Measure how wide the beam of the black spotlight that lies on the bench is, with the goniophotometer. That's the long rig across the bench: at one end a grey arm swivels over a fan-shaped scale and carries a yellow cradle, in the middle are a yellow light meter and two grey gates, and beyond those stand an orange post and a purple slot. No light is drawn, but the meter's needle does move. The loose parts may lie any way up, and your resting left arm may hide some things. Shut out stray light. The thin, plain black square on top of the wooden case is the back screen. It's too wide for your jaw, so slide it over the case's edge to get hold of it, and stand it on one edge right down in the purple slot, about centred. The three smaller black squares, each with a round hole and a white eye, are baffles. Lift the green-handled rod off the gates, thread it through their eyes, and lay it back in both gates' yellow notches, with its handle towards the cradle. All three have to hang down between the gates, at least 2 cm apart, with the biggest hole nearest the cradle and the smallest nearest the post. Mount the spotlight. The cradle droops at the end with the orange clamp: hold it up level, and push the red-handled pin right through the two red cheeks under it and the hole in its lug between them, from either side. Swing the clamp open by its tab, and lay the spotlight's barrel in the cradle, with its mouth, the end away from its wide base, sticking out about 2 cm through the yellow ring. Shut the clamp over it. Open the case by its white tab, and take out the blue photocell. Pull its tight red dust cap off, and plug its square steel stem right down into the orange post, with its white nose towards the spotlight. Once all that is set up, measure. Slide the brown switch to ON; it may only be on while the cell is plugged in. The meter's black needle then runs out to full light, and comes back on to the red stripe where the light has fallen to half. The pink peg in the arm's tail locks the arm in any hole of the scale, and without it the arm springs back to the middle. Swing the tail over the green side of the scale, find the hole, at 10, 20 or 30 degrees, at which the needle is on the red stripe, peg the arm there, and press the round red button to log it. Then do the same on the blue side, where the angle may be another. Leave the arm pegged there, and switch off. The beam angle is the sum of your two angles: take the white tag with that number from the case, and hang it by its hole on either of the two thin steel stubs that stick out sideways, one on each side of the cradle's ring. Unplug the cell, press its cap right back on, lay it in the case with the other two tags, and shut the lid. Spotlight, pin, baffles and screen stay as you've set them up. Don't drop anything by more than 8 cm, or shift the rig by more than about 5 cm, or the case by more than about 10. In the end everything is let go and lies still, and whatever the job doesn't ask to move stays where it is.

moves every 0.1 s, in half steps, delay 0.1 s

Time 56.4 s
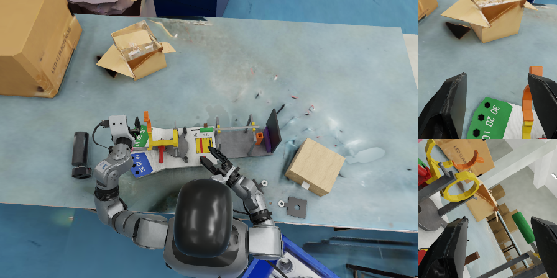C567 R502710326427479565552420531062e553720255 L431699352490538592599497512059e427702277

R621472484454498571517 L362530465472480501515
R626476490446494565511 L364546463466482503510
R620480499434494548506 L372560464465488509507
R615480505425494537500 L376562468465492515500
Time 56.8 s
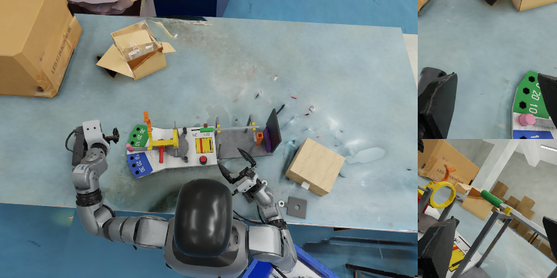C567 R522706323434474570573456552079e564712248 L409710344482560578598503520073e422695270

R597486509419498518500 L387574471468500519500
R588488512420500506500 L393580472470504523500
R567492512429504495500 L410568480480508524500
R557492513439506492500 L422564483484510524500
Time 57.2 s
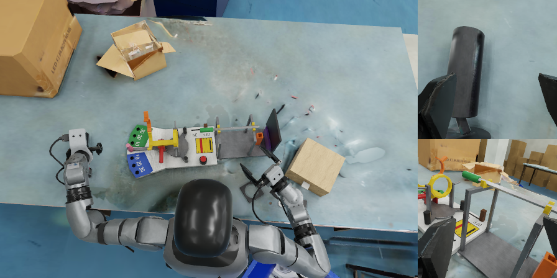C567 R538704324433506574573488567079e577696245 L392727337478575563597515517074e420689269

R541494510455508492500 L443540493492510521500
R535496511467508491500 L455528494496508518500
R525496508482506496500 L472508501499506514500
R519498506491504495500 L483492508505504510500
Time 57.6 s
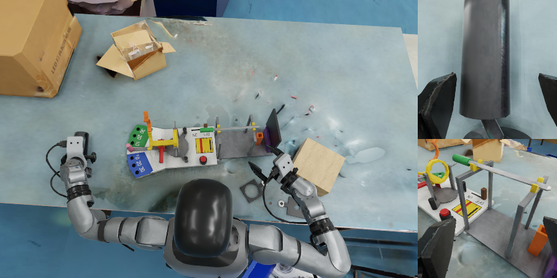C567 R542703324435523572574499567079e582685246 L386736334475577558597522512074e421690270

R516500504498506496500 L489480513507504507500
R515502505498504496500 L491478513507504507500
R515500505498504496500 L491478513507502507500
R513500505 L491476513507502507500
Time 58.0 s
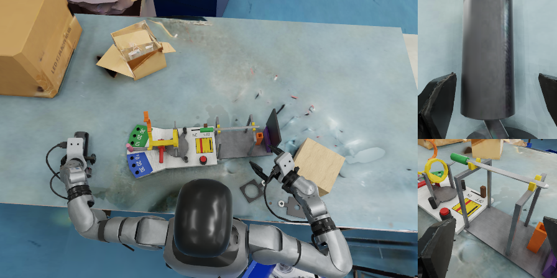C567 R542703324435524572575501567079e582684246 L385737334475578558597522511074e421690271

R515500505500504496500 L489476513509502507500
R513502505499504494500 L491476515509502507500
R513502505499504494500 L491474515509502507500
R513502505499504494500 L491476515507502507500
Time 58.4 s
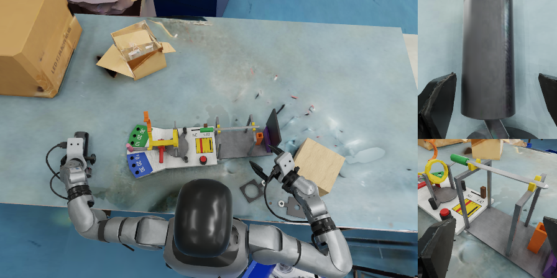C567 R542703324435524572575501566079e582684246 L385737334475578558597523511074e421690271

R513502505499504494500 L491476515509502507500
R515502505497504494500 L491476515509502507500
R513502505 L491476513507502507500
R510502503 L491476515509502507500
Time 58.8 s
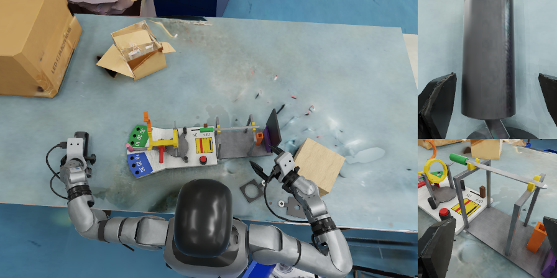C567 R542703325436525572575500566079e582684246 L385737334475578558597523511074e421690271

R510502503 L491476515509502507500
R510500503 L491474515509504507500
R508500503 L491476515509504505500
R509500505 L491476515509502505500
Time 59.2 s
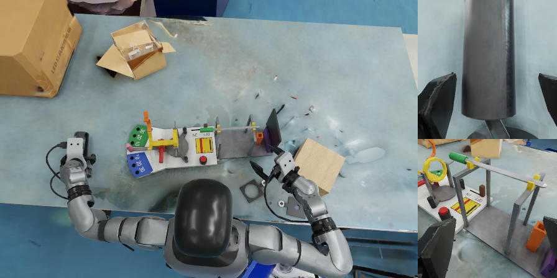C567 R543703325436525573575500566079e582683246 L385737334475577558597523511074e421690271

R508500503 L489476513507502507500
R508500503 L491476513507502507500
R508500503 L491476513507502507500
R508500503 L491476513507502507500
R508500503 L491474513507502507500
R508500503 L491474515507502507500
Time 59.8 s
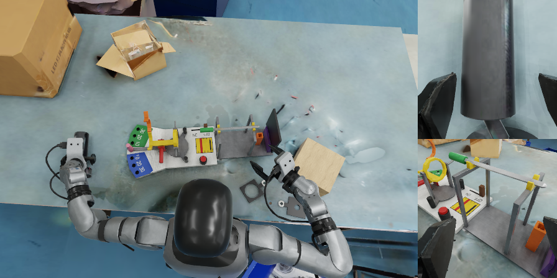C567 R543703325436526573575500566079e582683246 L385737334476578558597522511074e421690271

R508502503 L491474515509502507500
R506502501 L491474515509502509500
R504502502 L489474515509502509500
L492472517509504507500
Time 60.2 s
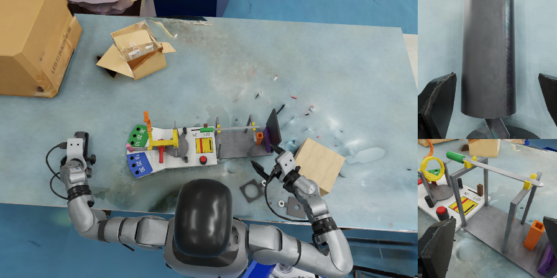C567 R543703325437526573576500565079e582683246 L385737333475578558597523511074e421690271

L491474515509502507500
L491474515509502507500
L491474515509502507500
L492474517509502505500
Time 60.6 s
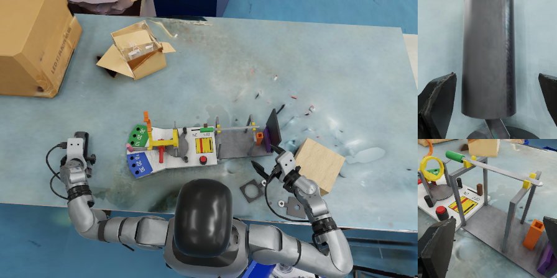C567 R544703325437526573576500565079e582683246 L385737334475578558597523511074e421690271

L491474515509502505500
L491474515509502507500
L491478513507502507500
L493476515509504507500
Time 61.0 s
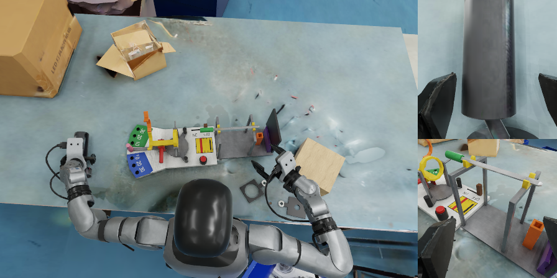C567 R544703325437526573576500565079e582683246 L385737334475578558597523511074e421690271

L493474515509504507500
L491474515509504507500
L494472517509502505500
L492472517509502505500
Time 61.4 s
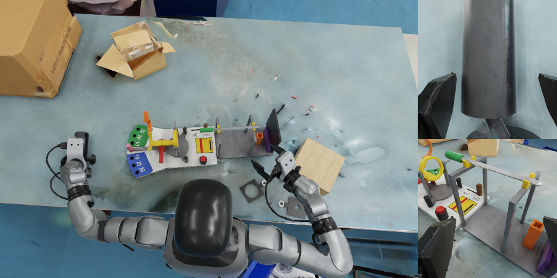C567 R544703325437526573576500565079e582683246 L385737334475578558597523511074e421690270

L491474515509502507500
L491474515509502507500
L491474515509502507500
L492474517509502507500
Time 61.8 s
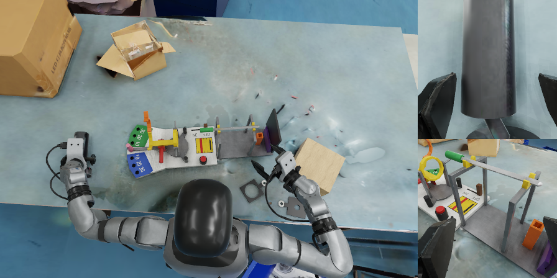C567 R544703325437526573576500565079e582683246 L385738333475578558597523511074e421690271

L492474517509502507500
L487472527511504509500
L482474538511506509500
L478476538511506511500
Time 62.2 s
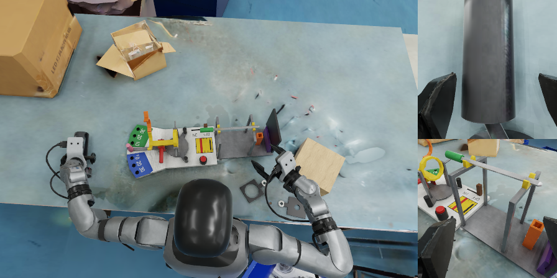C567 R544703325437526573576500565079e582683246 L385736337476576560597523511074e421691272

L477486528507506511500
L481486516505504510500
L485484511505504510500
L489482507505504508500
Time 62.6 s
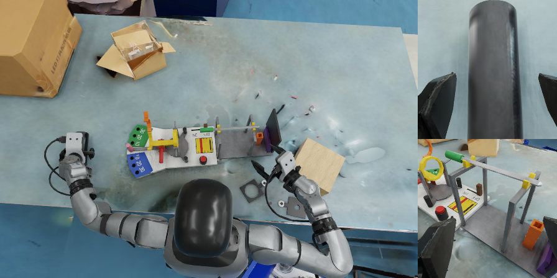C567 R544703325437526573576500565079e582683246 L383737339475575561597524510074e423691276

L491478511507504507500
L493480511507502507500
L493478511507502507500
L493478513507502507500
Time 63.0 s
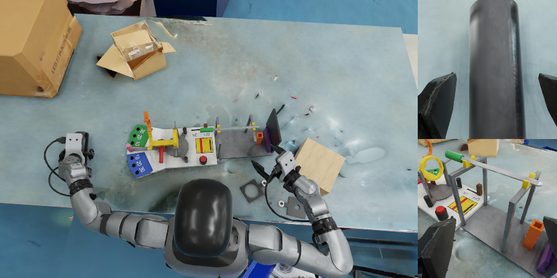C567 R544703325437526573576500565079e582683246 L383737339475575561596525509074e423691276

L493476513507502505500
L493476513507502505500
L493478513507502505500
L491478511507502507500
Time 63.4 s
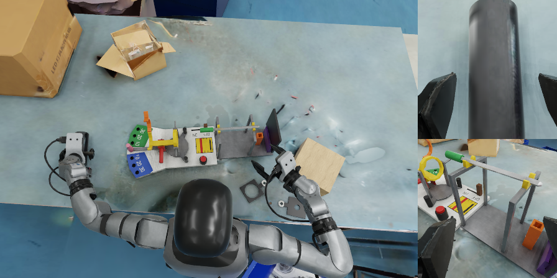C567 R544703325437526573576500565079e582683246 L383737339475575561596525509074e423691276

L491478511507502507500
L491478511507502507500
L493478513507502507500
L493478513507504505500
L493478513507504505500
L493478511507504505500
L491478511507502507500
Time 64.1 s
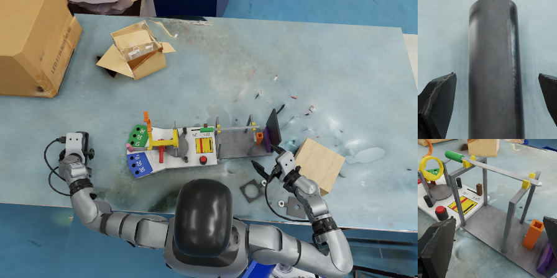C567 R544703325437526573576500565079e582683246 L383737339475575561597524509074e423692277

L488488519509502507500
L484498526509502507500
L482504526507502507500
L480502518503502510500
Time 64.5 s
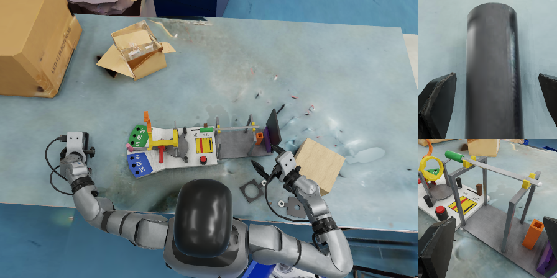C567 R544703325437526573576500565079e582683246 L383738342476574563597523510074e424693280

L483496510501502510500
L486488505503504510500
L490484505503504508460
L493482509505504508460
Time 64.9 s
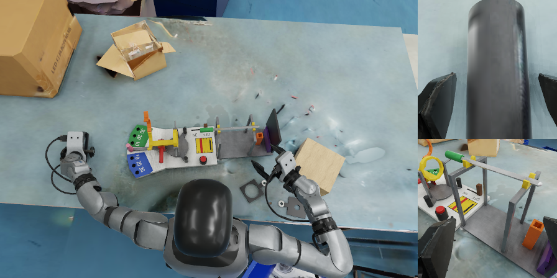C567 R544703325437526573576500565079e582683246 L381740342474574562596525510062e426693283

L493480511505504506460
L493480511505504508460
L491482509505504508460
L493480511507504507460
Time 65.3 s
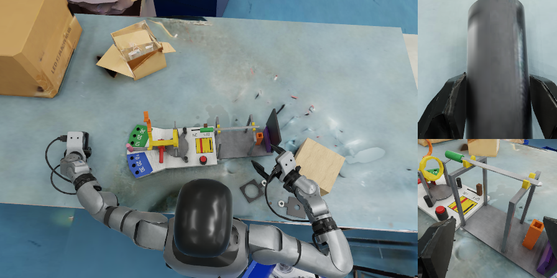C567 R544703325437526573576500565079e582683246 L381740342475575562596525509052e426693283

L493482511505504508490
L493480511505502508490
L493480509505502506490
L493480511505502506490
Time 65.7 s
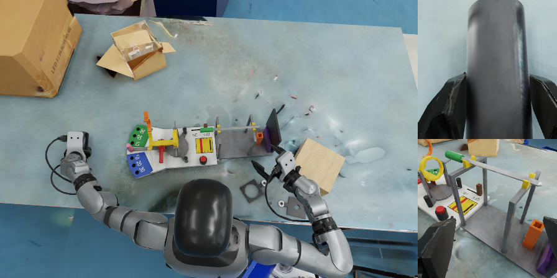C567 R544703325437526573576500565079e582683246 L381740342474574562596525509052e426693283

L493482509507504505490
L493482509505504508490
L493480511505504508490
L493480511505502506490
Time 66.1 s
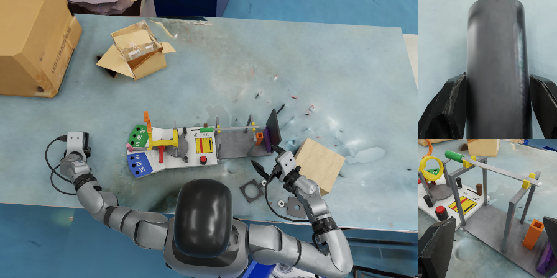C567 R544703325437526573576500565079e582683246 L381740342475574562596525509052e426693283

L493480509505502506490
L493482509505504508490
L493480509507504507490
L504464500507508507490
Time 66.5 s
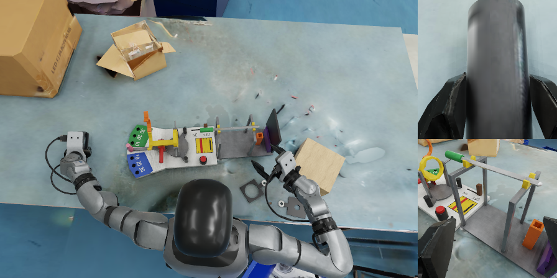C567 R544703325437526573576500565079e582683246 L381740342475574562596525509052e425693281

L517450490505512506490
L546446482507520505490
L570450479512528503490
L584454480516534500490
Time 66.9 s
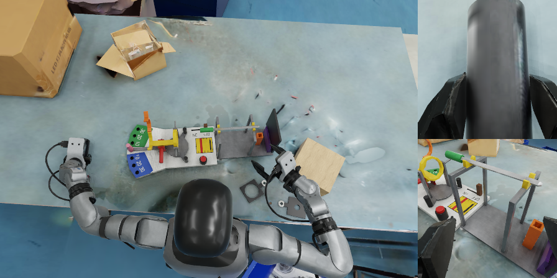C567 R544703325437526573576500565079e582683246 L384740333476578558596528502052e422691272

L589458483518534498490
L567458506520528502490
L546468516520520504490
L524476524518512504490
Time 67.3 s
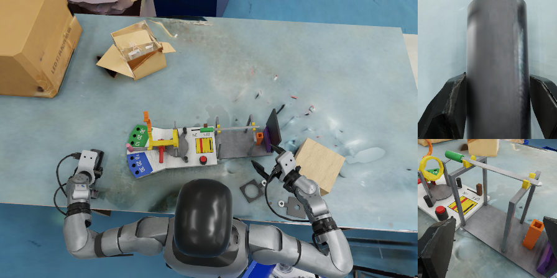C567 R544703325437526573576500565079e582683246 L398740325489578562596524487051e420687257

L514484519516510504490
L506486516513506505490
L502484516511506505490
L501484514509504505527
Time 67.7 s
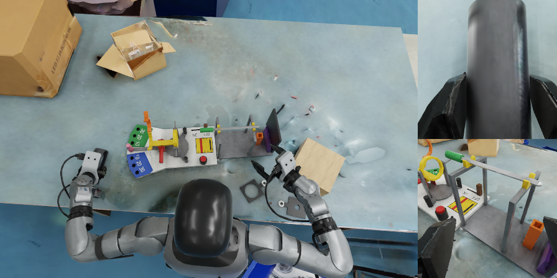C567 R544703325437526573576500565079e582683246 L400740325490575565596525485051e420688255

L499484512508504503527
L497482514509504505523
L495480515507504505505
L495482513507502505500
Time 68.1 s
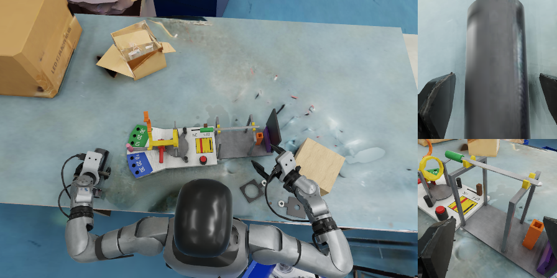C567 R544703325437526573576500565079e582683246 L400741325491575565596525485076e420689255

L495482513507502505500
L495482515509502505500
L495480515509502505500
L495480515509502505500
L495480515509504505500
L495480515509504505500
L495480515509502505500
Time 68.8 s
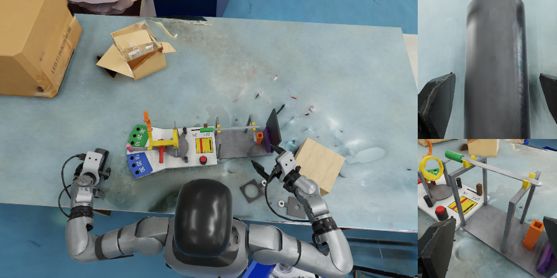C567 R544703325437526573576500565079e582683246 L400741325491575565596525485076e420689255

L495480515509502505500
L495480513509502505500
L495480515508502503500
L495480515509502505500
L494478517509502505500
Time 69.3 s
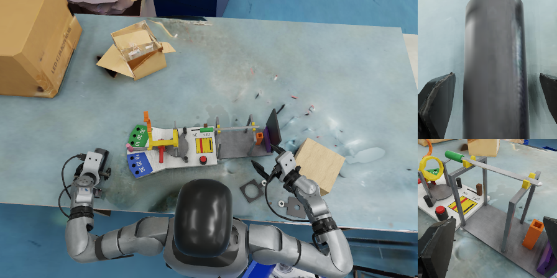C567 R544703325437526573576500565079e582683246 L400741325490576565596525485076e420688257

L493478515509502505500
L493480515509502505500
L496474516498502500500
L494470517485500495500
L493468513469498489500
L493470509460494484500
L492478499456492484500
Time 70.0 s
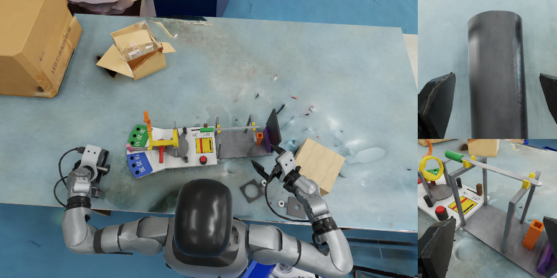C567 R544703325437526573576500565079e582683246 L401736328496586552597516480076e420683264

L489482495458492486500
L482494484461492492500
L473504474464494497500
L473506472476496504500
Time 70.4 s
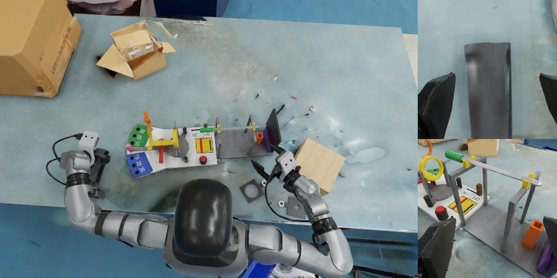C567 R544703325437526573576500565079e582683246 L403733330506594533598500481076e421680276

L476498484489498507500
L484494496499500506500
L485486507505502506500
L489488509505502506500
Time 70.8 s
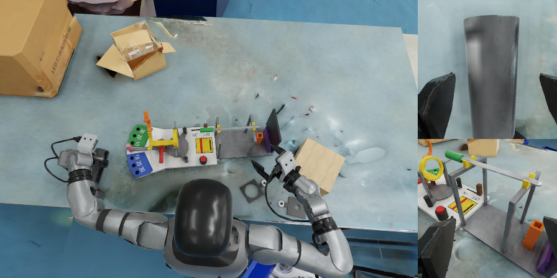C567 R544703325437526573576500565079e582683246 L401735326505596526598499483076e422681278

L489486511507504505500
L491486511507504505500
L491486511507504505500
L489486511507502505500
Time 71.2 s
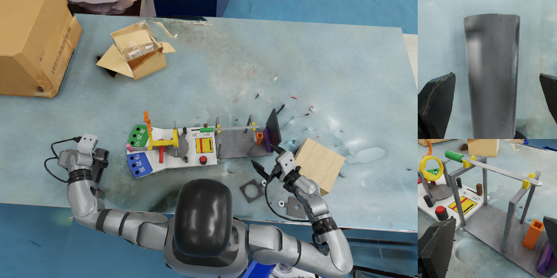C567 R544703325437526573576500565079e582683246 L401735326505597526598499482076e422681279

L489486511507502505500
L489486511507502505500
L491486511507502505500
L491486511507502505500
L489500511505500506500
L485516509503500506500
L485520511503500508500
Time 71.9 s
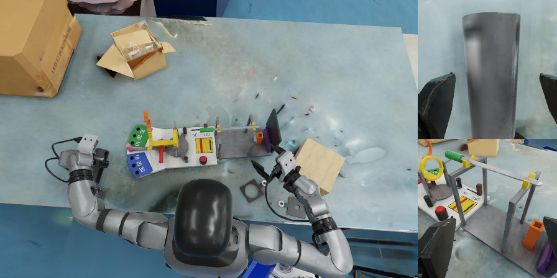C567 R544703325437526573576500565079e582683246 L402737326506597525599498483076e422682279

L481516514505500510500
L485500515507502507500
L485492513507502507500
L485486511507504507460
